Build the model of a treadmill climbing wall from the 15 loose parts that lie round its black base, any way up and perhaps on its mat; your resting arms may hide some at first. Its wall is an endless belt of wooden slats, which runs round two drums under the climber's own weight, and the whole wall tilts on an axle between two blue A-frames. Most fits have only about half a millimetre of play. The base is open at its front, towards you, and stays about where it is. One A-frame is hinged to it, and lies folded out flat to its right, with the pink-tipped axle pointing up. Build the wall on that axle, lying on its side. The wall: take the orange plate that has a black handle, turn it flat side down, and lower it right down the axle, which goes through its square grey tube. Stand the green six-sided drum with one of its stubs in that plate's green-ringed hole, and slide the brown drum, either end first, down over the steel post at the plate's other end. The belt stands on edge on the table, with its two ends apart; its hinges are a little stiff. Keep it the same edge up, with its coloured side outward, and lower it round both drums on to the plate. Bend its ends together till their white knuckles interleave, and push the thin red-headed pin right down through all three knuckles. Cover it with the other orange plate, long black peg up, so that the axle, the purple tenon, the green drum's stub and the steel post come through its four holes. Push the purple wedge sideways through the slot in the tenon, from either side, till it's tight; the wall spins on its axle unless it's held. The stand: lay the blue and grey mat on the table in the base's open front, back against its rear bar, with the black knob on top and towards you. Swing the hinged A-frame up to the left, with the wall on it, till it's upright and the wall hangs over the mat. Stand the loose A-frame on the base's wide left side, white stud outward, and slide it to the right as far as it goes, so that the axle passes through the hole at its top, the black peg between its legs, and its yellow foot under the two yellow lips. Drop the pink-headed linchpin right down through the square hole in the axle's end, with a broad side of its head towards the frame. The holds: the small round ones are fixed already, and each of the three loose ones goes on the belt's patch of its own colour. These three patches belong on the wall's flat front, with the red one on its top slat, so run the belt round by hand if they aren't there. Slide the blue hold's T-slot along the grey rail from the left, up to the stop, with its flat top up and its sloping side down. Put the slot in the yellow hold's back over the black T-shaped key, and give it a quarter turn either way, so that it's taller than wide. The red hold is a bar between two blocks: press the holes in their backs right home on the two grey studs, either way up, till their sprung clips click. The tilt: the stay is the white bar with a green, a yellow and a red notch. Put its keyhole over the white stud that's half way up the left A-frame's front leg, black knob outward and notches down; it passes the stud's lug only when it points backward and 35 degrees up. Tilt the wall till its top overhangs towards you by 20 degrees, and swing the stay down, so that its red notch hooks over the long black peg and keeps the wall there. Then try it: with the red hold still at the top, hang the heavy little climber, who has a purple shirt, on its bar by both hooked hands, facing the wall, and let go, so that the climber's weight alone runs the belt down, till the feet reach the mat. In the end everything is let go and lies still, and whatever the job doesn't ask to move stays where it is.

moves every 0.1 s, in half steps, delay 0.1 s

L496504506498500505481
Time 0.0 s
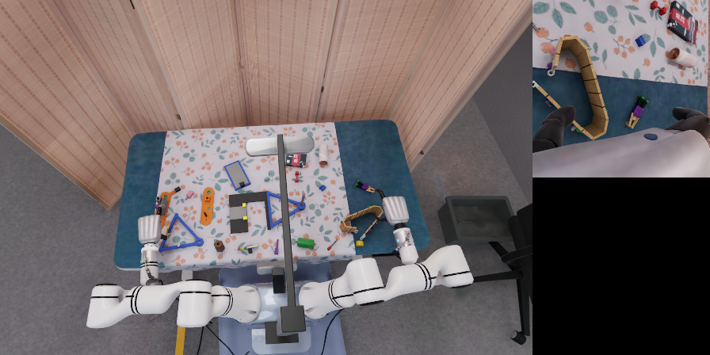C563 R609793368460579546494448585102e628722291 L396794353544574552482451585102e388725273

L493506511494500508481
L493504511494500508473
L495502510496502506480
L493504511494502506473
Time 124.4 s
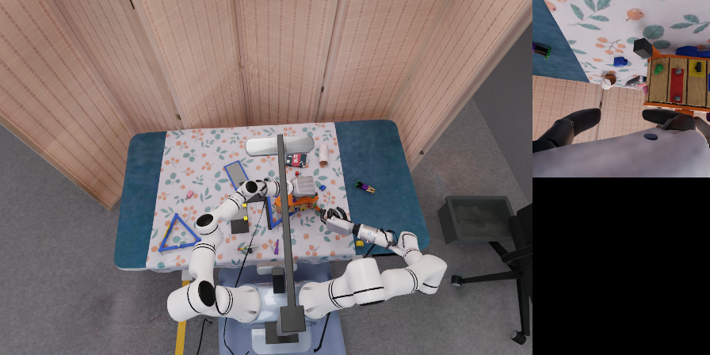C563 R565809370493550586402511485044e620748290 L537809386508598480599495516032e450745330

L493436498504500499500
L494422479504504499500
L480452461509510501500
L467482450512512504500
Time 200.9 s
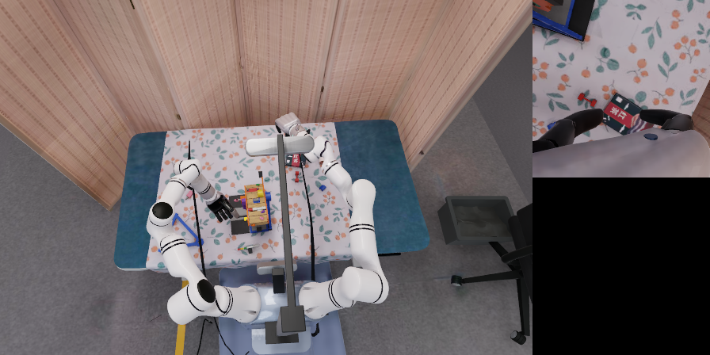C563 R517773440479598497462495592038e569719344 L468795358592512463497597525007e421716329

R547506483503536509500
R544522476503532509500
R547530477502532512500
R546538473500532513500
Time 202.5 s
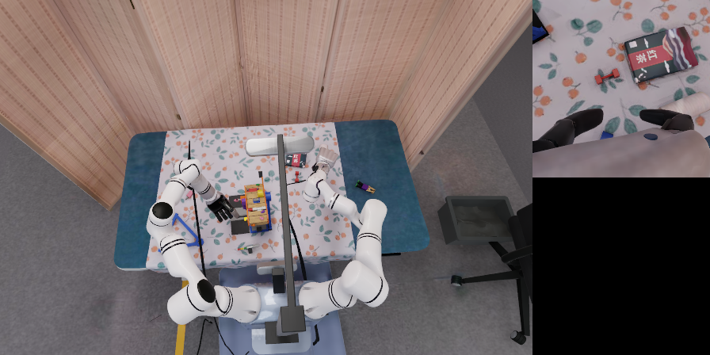C563 R553800421462589526547494588038e582744336 L468795358592512463497597525007e421716329

R534556465498522505500
R522536477499514503500
R520538478499512503500
R525548474499514504500
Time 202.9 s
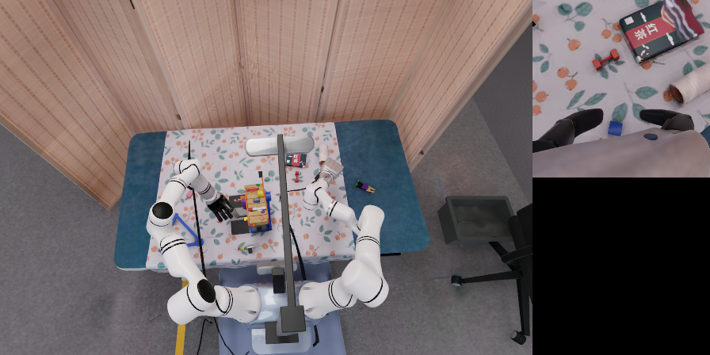C563 R559809415463588531559496581038e582750332 L468795358592512463497597525007e421716329

R528560467497516503500
R520542478498512501500
R515534482498508501500
R514530485499508503500
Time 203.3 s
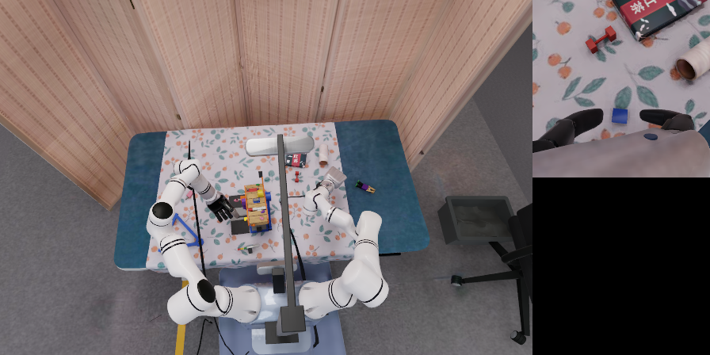C563 R563818410465587534566498575038e581755329 L468795358592512463497597525007e421716329

R514532485499508503500
R509524488499506503500
R507520491
R506514494501504502500
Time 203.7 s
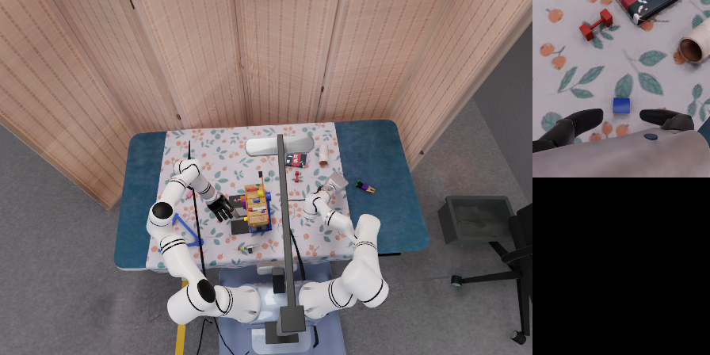C563 R566824407465587535570499571038e580758327 L468795358592512463497597525007e421716329

R504514494
R504514494498504501500
R507512495
R503510497501502502500
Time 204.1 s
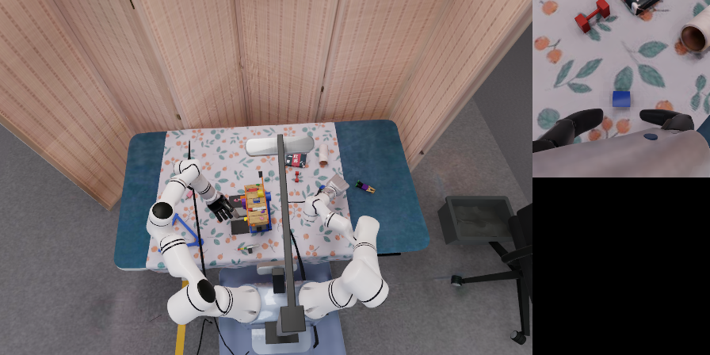C563 R567827405466587536572499569038e580759326 L468795358592512463497597525007e421716329

R501508497e503490508
R499506498e501488510
hold
R499498504
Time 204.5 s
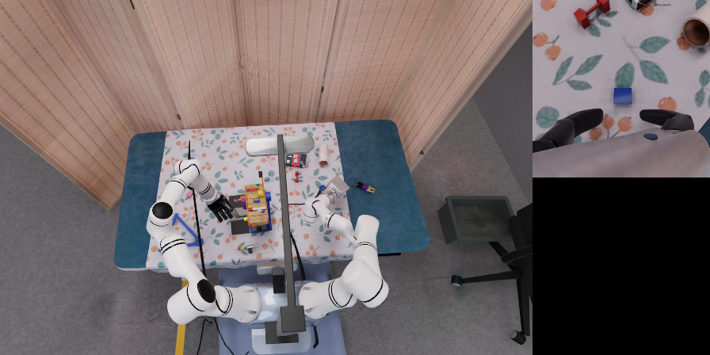C563 R567828405466587536572500569039e580758327 L468795358592512463497597525007e421716329

hold
hold
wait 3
R494516506
R486532514
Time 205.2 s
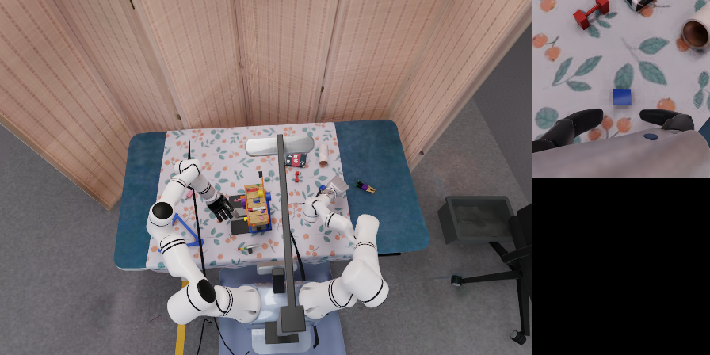C563 R568828405466587536573500569039e580758327 L468795358592512463497597525007e421716329

R479538514
R481536513
R490524508500500500485
R495514504500500500485
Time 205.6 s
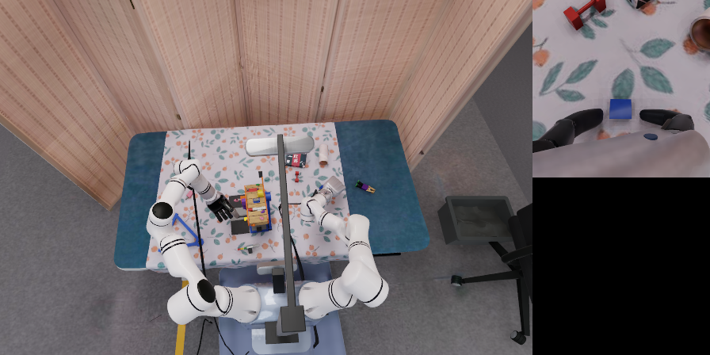C563 R565835408466587536573500569038e573759328 L468795358592512463497597525007e421716329

R499506503500500500466e493492509
R498502501500500500473e496490508
R497500499499498498483
R497500499499500498483
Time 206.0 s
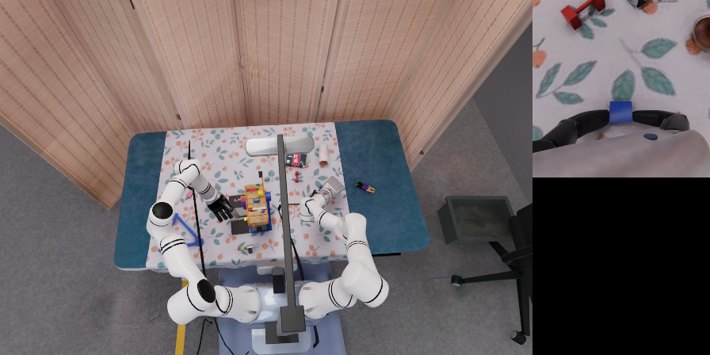C563 R564836409466587537573500569023e572758329 L468795358592512463497597525007e421716329

R500500500498500501483
R499484498
R500466500
R503456501
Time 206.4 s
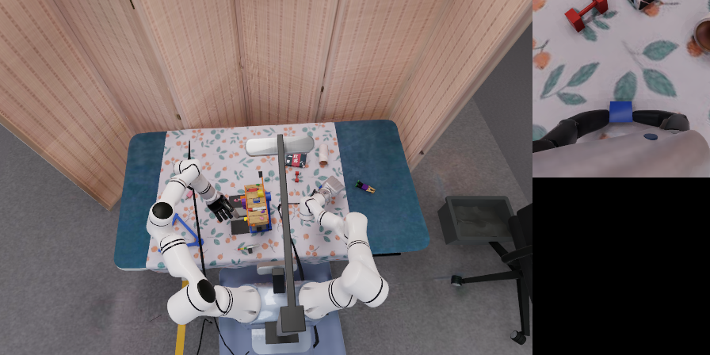C563 R564834408465587536572501569023e573757329 L468795358592512463497597525007e421716329

R503456501
R502474499
R502492499
hold
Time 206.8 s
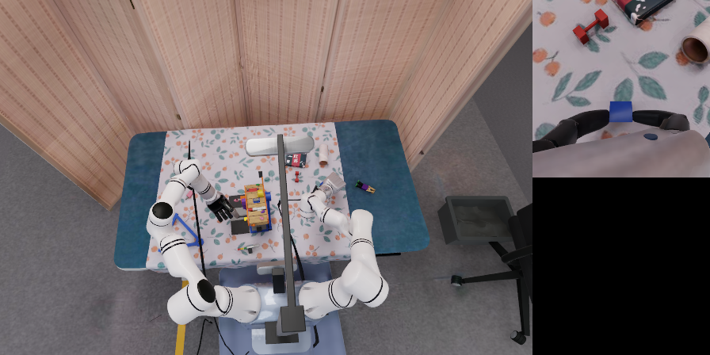C563 R564827409465587536573500569023e577755330 L468795358592512463497597525007e420716329

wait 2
R510484492501484497490 L502504499504500501499
R519468487501466497490 L501510497511500500499
R507462485503462497490 L499512498513502502499
R483460483503460497490 L497514499511500502499
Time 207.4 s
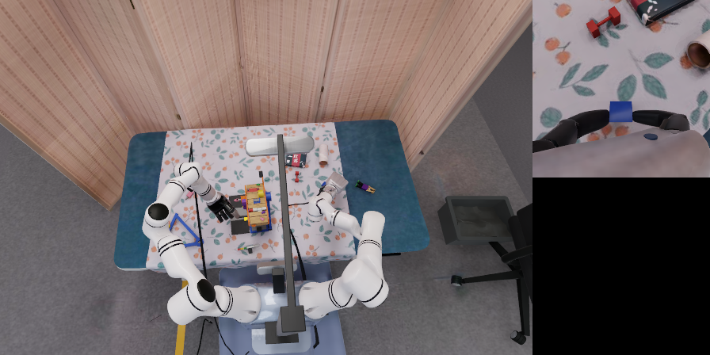C563 R566824407462587531562499579022e587753328 L469796358592514463497595530007e418714327

R461462480501458497490 L497514499511500502499
R465462480503460497490 L497516499513500502499
R461462480503460497490e546478479 L497516499513500502499
R458464479501460497490e542478481 L497516499511500502499
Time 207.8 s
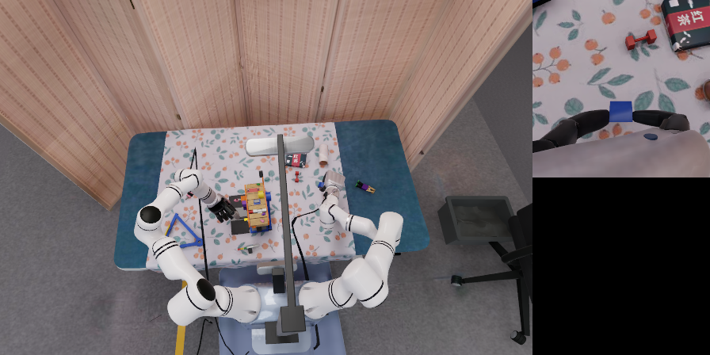C563 R559816403456588520536497593022e599747325 L469798358592518464496592538007e414712324

R455462480502462499490 L497516499511500502499
R455462480503460497490 L497516499513500502499
R452464479501460497490 L498516501513500502499
R452466479501460497490 L498516501511500502499
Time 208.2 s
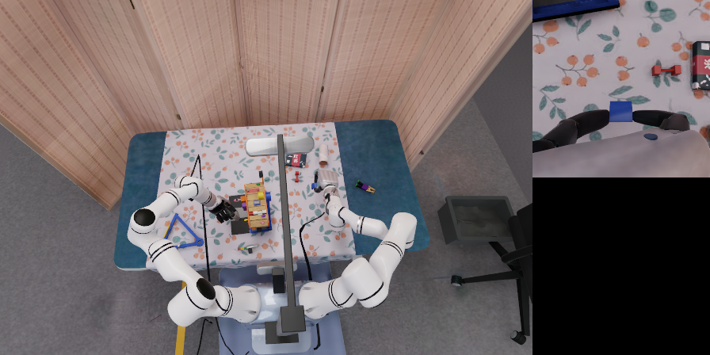C563 R550808398454588508508495600022e606741323 L469801358591523466495588546007e411710321

R451464477501460497490 L498510501507500502499
R451466477501460497490e520464495 L498504501
R450464478503460497490e514464497 L499502498
R446464479502460499490
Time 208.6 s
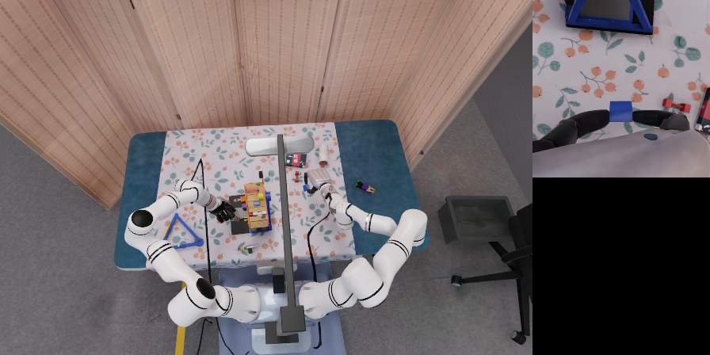C563 R540802394456590495479495598022e610732323 L469802358591525467495586550007e409710320

R446466479501460497490
R448466480501460497490
R448466480503460497490
R448466480503460497490
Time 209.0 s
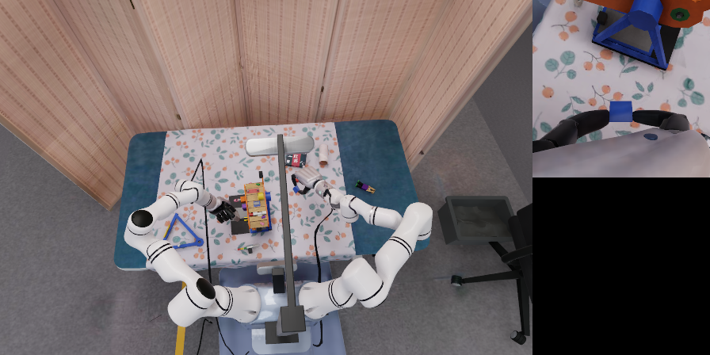C563 R528795389460590484452494587022e610722325 L469803358591525467495586550007e409710320

R446468479501460497490
R446468481501460497490
R446470479503460497490
R446470479503460497490
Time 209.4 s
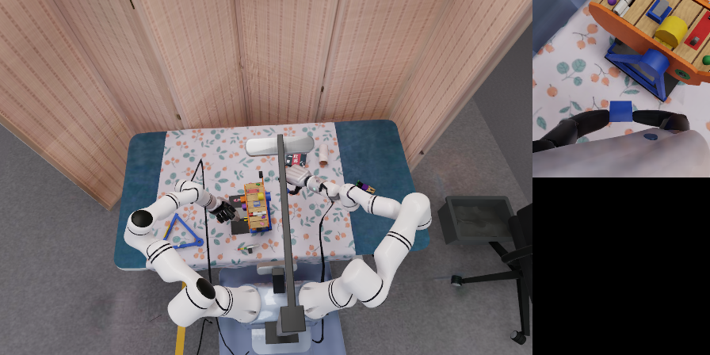C563 R517788385468591475429494570022e606712329 L469803358591525467495586550007e409710320

R443472478503460497490
R444472480503458497490
R443474478501458497490
R444474480501460497490
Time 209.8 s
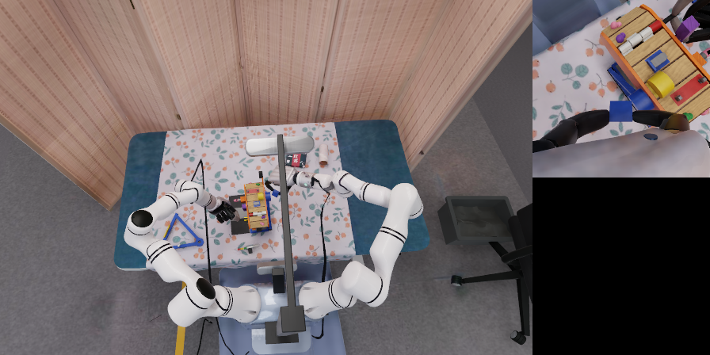C563 R506783380478592468412495546022e597704334 L469803358591525467495586550007e409710320

R443478478503460497490
R441480477503458497490e426484524
R440484475501458496490e418492525
R440488475501460496490
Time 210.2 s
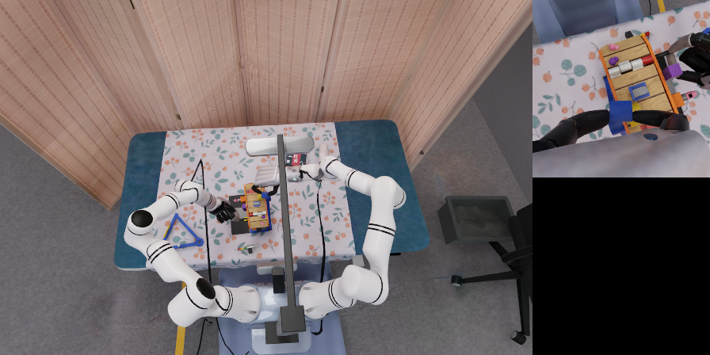C563 R494778376490593465402496519022e583701339 L469803358591525467495586550007e409710320

R445502477503462497490
R450510480501468497490
R462512484501474497490
R478518491500484500490
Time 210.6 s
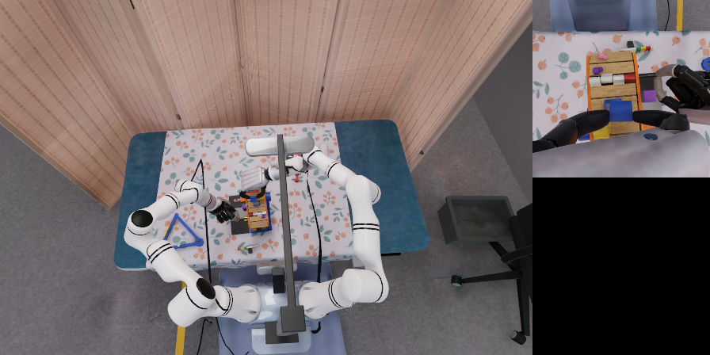C563 R484778372500594465400498495022e569705343 L469803358591525467495586550007e409710320

R490524497500494500490
R496524499
R496520501499498498490
R496518501
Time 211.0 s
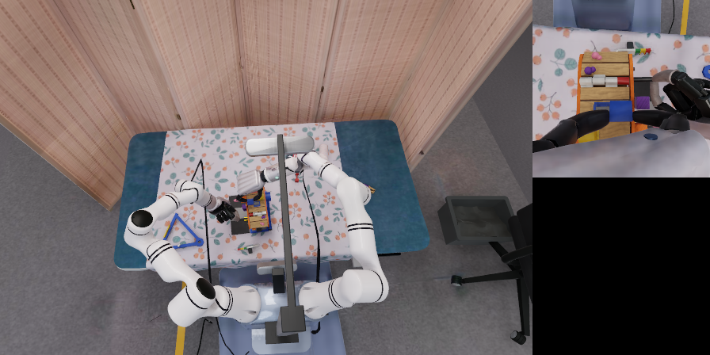C563 R481782371502593465401498489022e564710344 L469803358591525467495586550007e409710320

R496516499500496500490
R497514499
R497516499
R497510499
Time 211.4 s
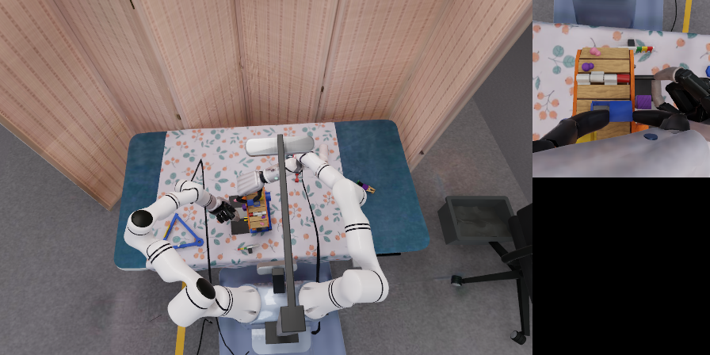C563 R481785371503593465401499488022e562713344 L469803358591525467495586550007e409710320

R498504501
hold
hold
hold
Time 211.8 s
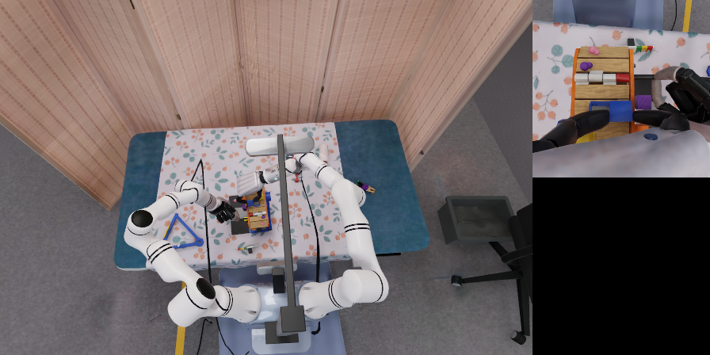C563 R481786371503593465401499488022e561714344 L469803358591525467495586550007e409710320

R500506500
R500512500
R500510500500498500490
R501510502
R501514504
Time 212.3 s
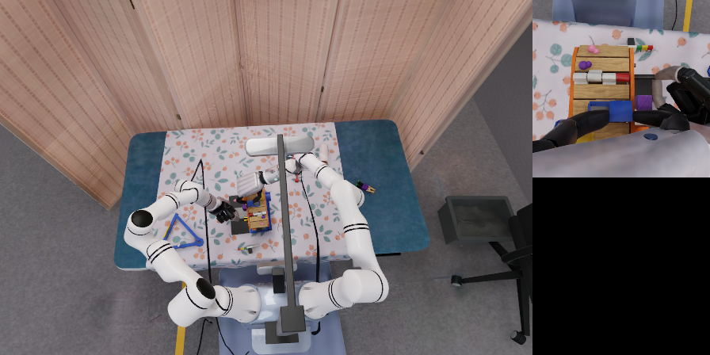C563 R481787371503593465401498487022e561715344 L469803358591525467495586550007e409710320

R501512502
R500508500
R500508500
R501508502
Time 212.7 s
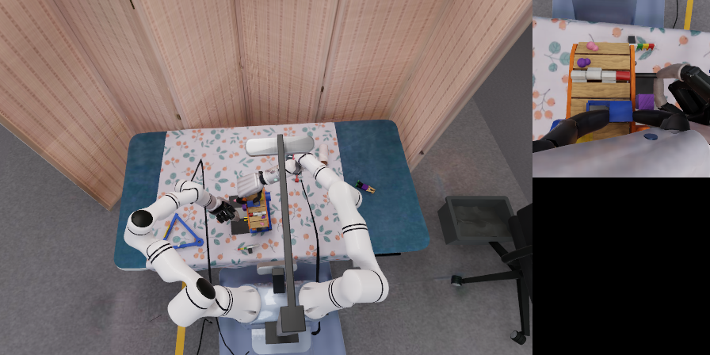C563 R480789372503593465401498487022e560717344 L469803358591525467495586550007e409710320

R501508502
R504506501
R507504502
R509502501
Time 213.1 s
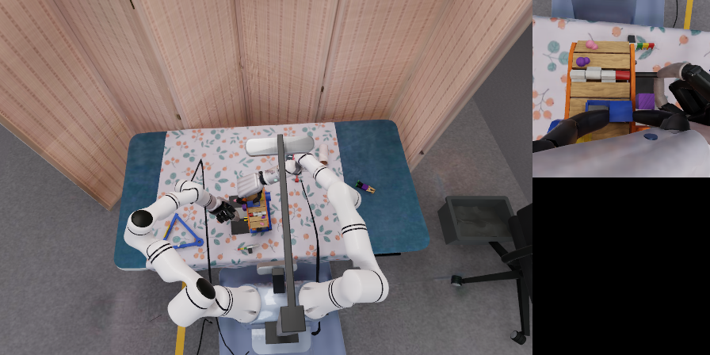C563 R480790372503593464401498487022e559718344 L469803358591525467495586550007e409710320

R510502503
R510504503
R510504503
R513502502
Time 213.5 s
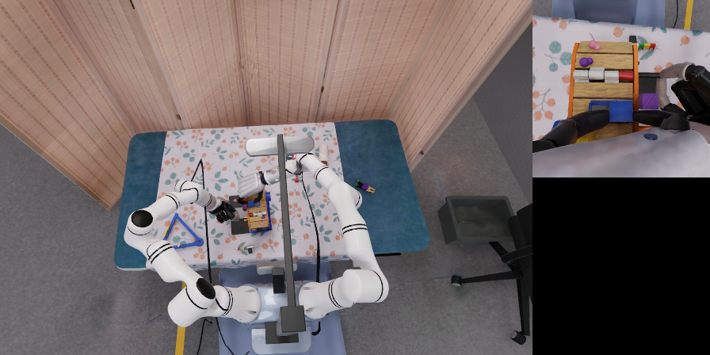C563 R481790372503593464401498487022e560718344 L469803358591525467495586550007e409710320

R516502503
R516502503
R516502503
R518502502
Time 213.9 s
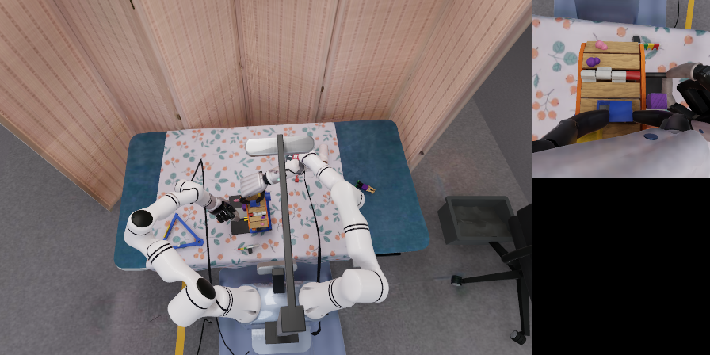C563 R484790372503593464401498487022e562718344 L469803358591525467495586550007e409710320

R516502503
R513502502
R511502502
R510502503
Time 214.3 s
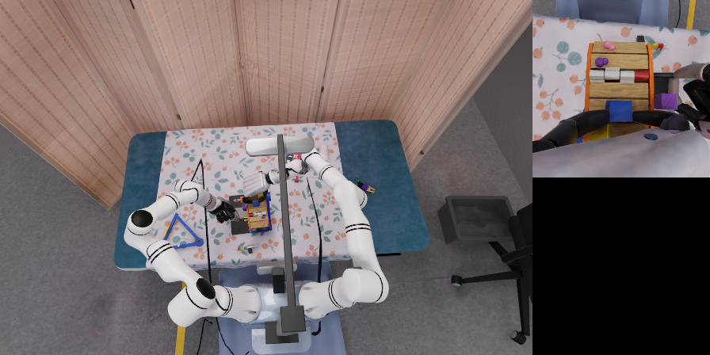C563 R486790373503593464401498487022e564717344 L469803358591525467495586550007e409710320

R509502501
R507502502
R507502502
R507502502
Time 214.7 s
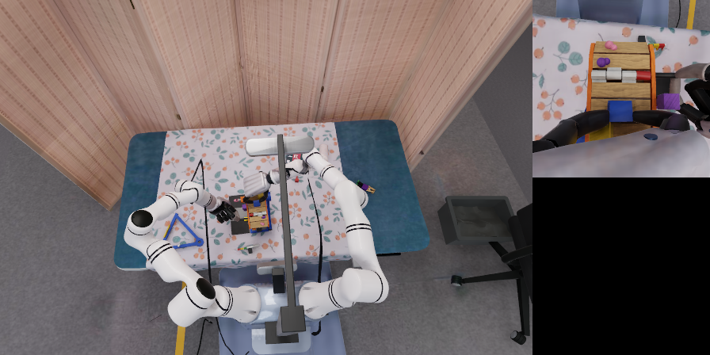C563 R487790373503593464401498487022e564717344 L469803358591525467495586550007e409710320

R505502502
R505502502
R505502502
R504502501
R504502501
R505502502501500497505
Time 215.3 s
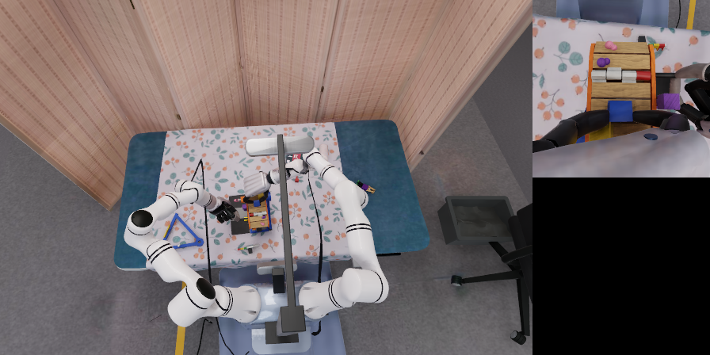C563 R487790373503593464401498487022e564717344 L469802358591525467495586550007e409710320

R505502502
R504502501
R503502501
R503504503
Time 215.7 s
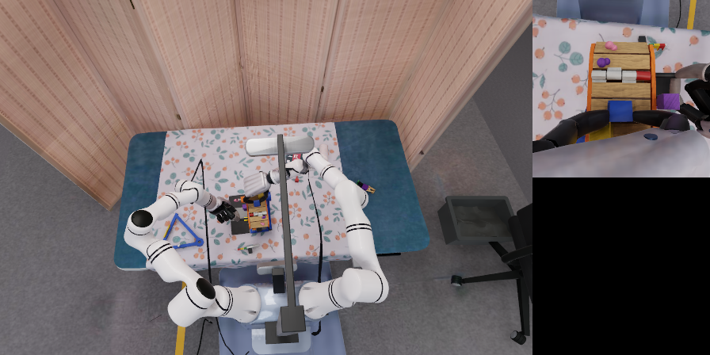C563 R487789373503593465401498487022e564717344 L469802358591524467495586550007e409710320

R504504501501500497514
R504504501501500497507
R503502503
hold
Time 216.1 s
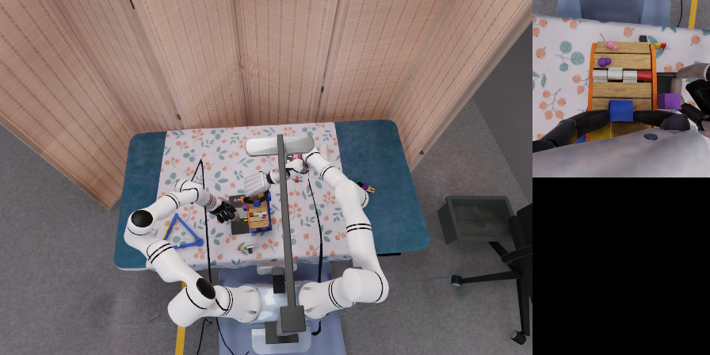C563 R487790373504594465401499487024e564716344 L469802358591525467495586550007e409710320

hold
hold
R503500501500500500516
R501496502500500500516
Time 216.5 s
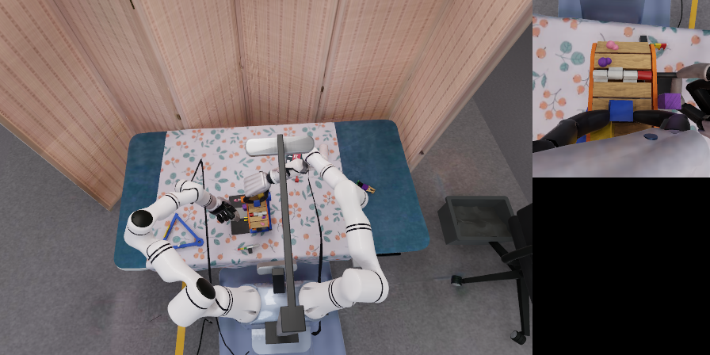C563 R487790373504594465401499487025e564716344 L469802358591525467495586550007e409710320

R502480495500500500508
R499460485
R503434484499504503500
R511418488499508503500
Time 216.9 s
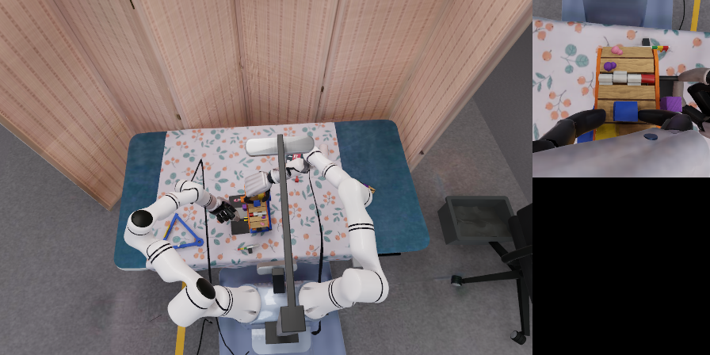C563 R489786371505593465401501487034e567712344 L469803358591525467495586550007e409710320

R523440511501520502520
R533474528501528502520
R543500538501534502529
R543510538499536503521
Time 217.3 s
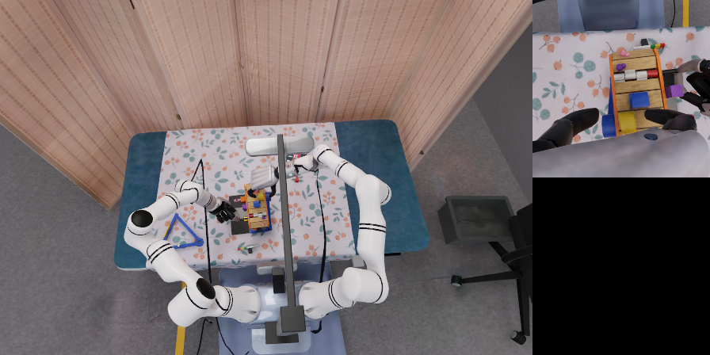C563 R495777375500594465400501503054e577702341 L469803358591525467495586550007e409710320

R544518540499538503511
R544520540501538502500
R544524540501538502500
R542526540499538503500
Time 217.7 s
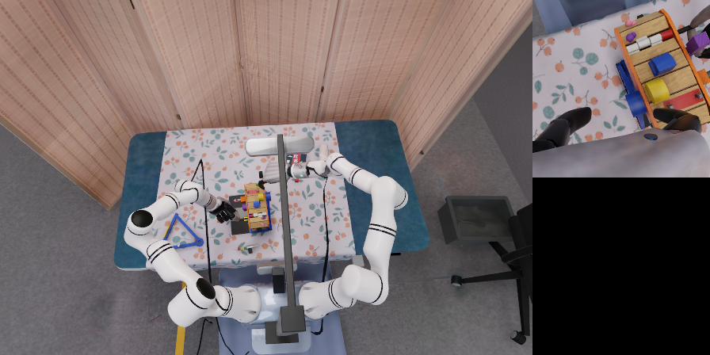C563 R505782383491594467404501529067e587701338 L469803358591525467495586550007e409710320

R521514522499522503500
R521516522499522503500
R528524530499530503500
R526520525498522501500
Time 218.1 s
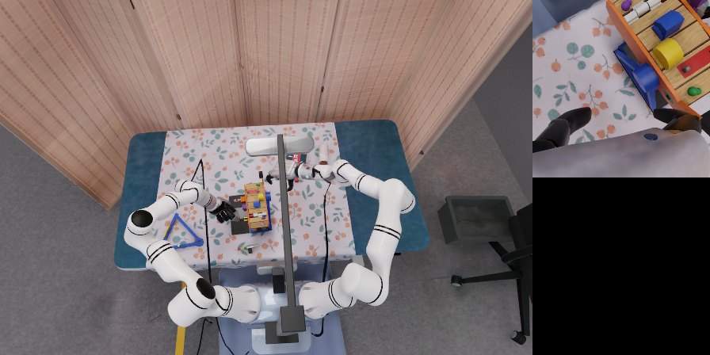C563 R513787389484594470412500548067e592703336 L469803358591525467495586550007e409710320

R521520522499522503500
R526528531499532503500
R521522522499524503500
R518522521501522502500
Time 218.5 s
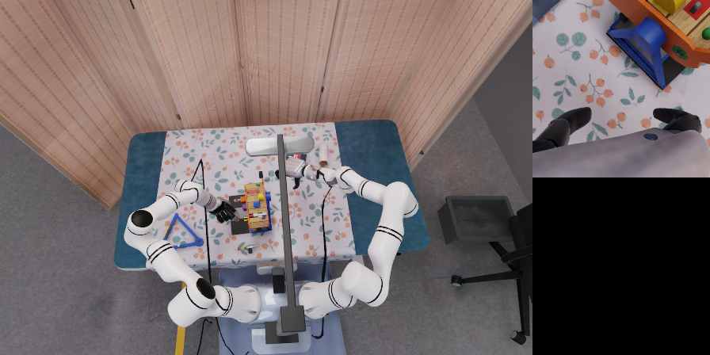C563 R520793396479594473423501563067e596708335 L469803358591525467495586550007e409710320

R526530531499530503500
R521524522499524503500
R519522523499524503500
R524532532499530503500
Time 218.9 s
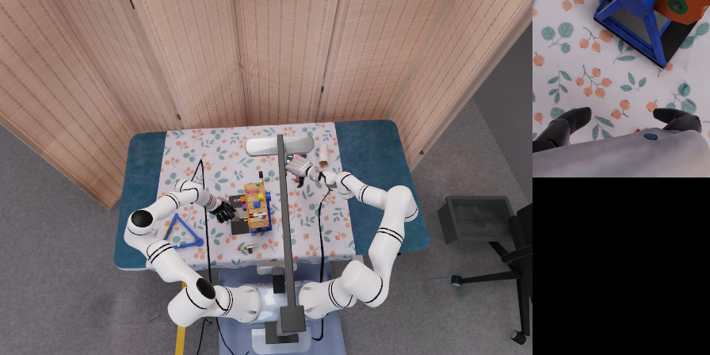C563 R525799401475594478435501576067e598715335 L469803358591525467495586550007e409710320

R519524523499522503500
R517524524501524502500e504548494
R523532534501532504500
R516528520498524505500
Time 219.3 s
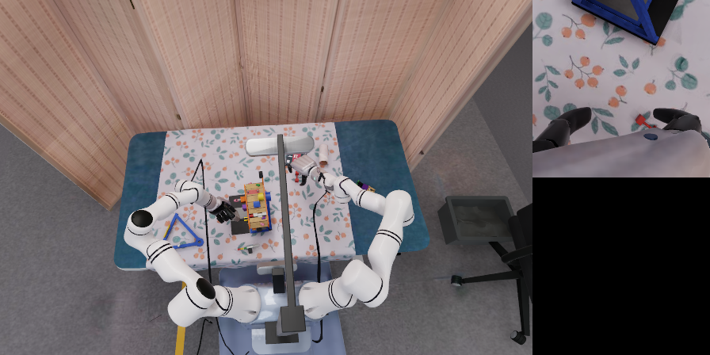C563 R531805407472595484449500586067e599723334 L469803358591525467495586550007e409710320

R517528524499524503500
R523534534499532503500
R529548539499540503500
R525546540499538503500
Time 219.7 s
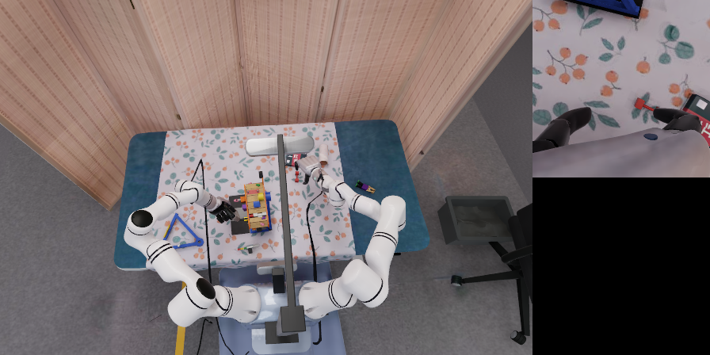C563 R537812413469594490469500595067e596733334 L469803358591525467495586550007e409710320

R509528520499522503500
R505524520501520502500
R502528525501524502500
R504532522499524503500
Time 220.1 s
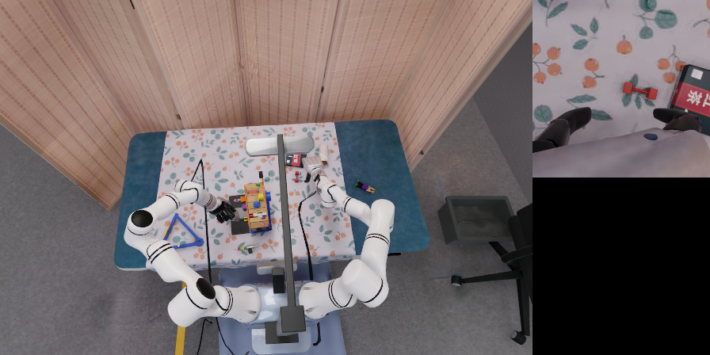C563 R541819419467594496488499599067e590741334 L469803358591525467495586550007e409710320

R498516511499512503500
R490512508499510503500
R482512509499512503500
R477514506499510503500
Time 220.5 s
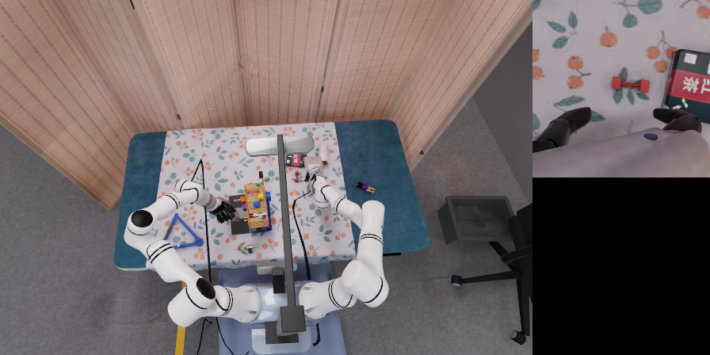C563 R542823422467594500498500600067e584745335 L469803358591525467495586550007e409710320

R481510507499508503500
R486510507499508503500
R485510505499508503500
R484510503499508503500
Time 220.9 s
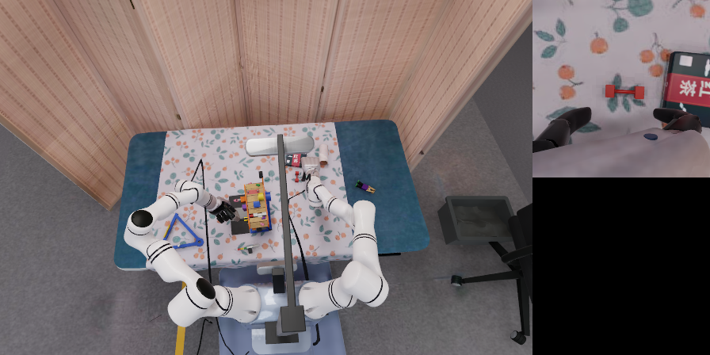C563 R539825423467594502504500600067e577747336 L469803358591525467495586550007e409710320

R484508503499508503500
R488506502
R491502499
R495500498
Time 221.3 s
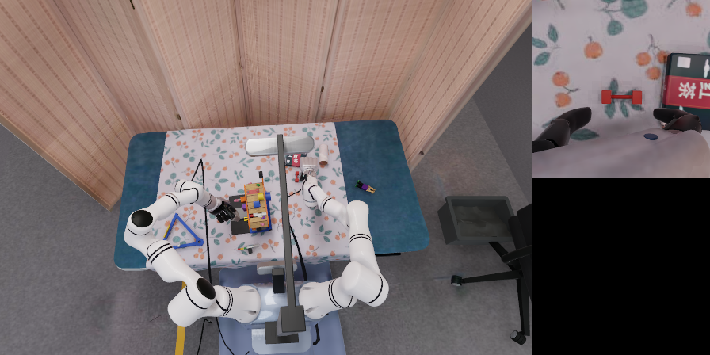C563 R538827424468595503508500600067e573748336 L469803358591525467495586550007e409710320

R493500498
R496500499
R496500499
R496500499
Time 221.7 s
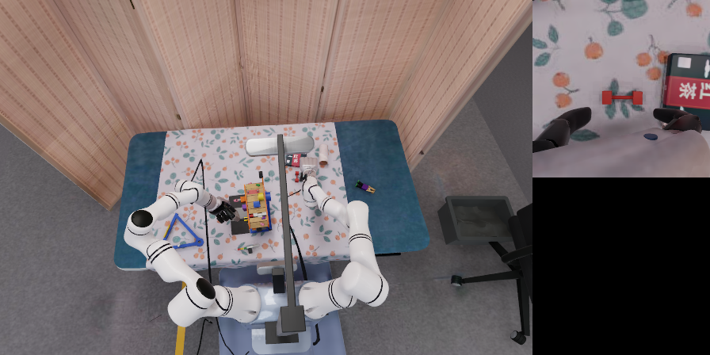C563 R538827424467594503508500600067e573748336 L469803358591525467495586550007e409710320

hold
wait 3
R492518501
R485538501
R482542498
